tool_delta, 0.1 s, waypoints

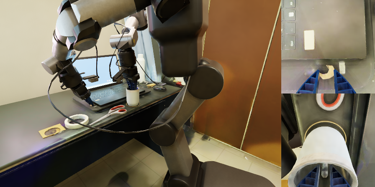R -42 296 845, 12 98 12, -70 0 72, 14. L -277 346 771, 31 90 32, 72 0 -69, 20. Camera 378, 0 35 94, 100 0 0

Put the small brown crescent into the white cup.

R489507474500501500499 L524513480499500500492
